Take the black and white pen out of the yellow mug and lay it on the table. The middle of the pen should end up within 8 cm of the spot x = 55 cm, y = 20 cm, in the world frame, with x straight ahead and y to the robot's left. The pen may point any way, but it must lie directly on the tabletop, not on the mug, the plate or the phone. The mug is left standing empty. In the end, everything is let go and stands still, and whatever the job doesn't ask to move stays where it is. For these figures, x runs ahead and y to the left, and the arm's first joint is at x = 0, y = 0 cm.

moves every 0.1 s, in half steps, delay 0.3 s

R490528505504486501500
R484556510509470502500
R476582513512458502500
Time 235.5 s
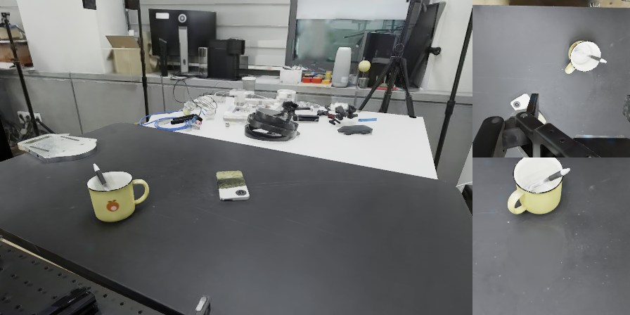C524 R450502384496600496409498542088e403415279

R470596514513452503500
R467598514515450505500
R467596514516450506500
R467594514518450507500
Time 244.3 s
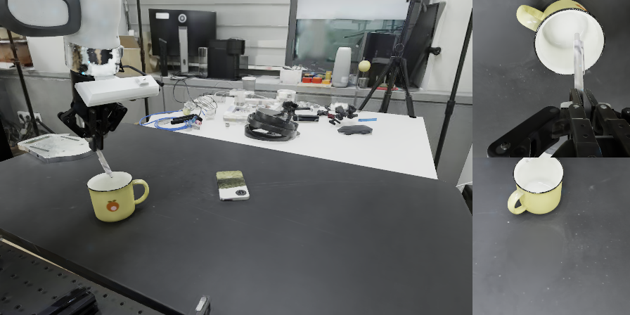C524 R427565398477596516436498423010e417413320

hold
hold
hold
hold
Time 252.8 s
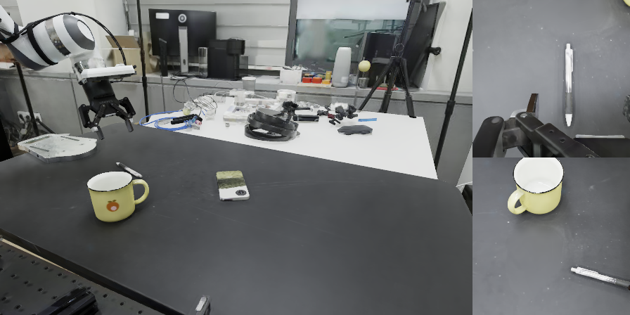C524 R417581452536588469436499424087e386458370

hold
hold
hold
hold
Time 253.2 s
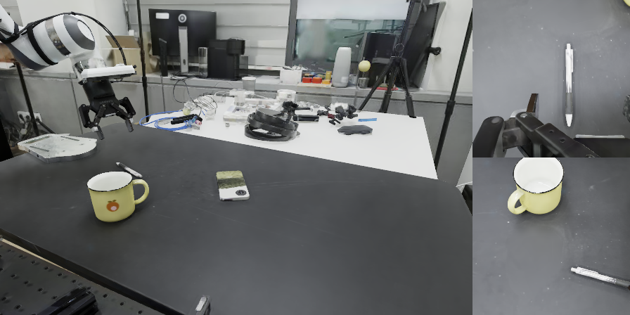C524 R417581452536588469436499424087e386458370

hold
hold
hold
hold
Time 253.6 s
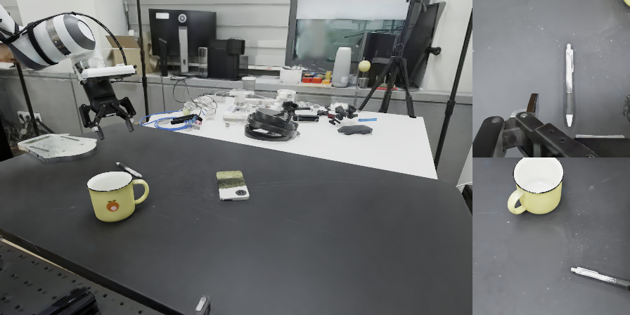C524 R417581452536588469435499424087e386458370

done
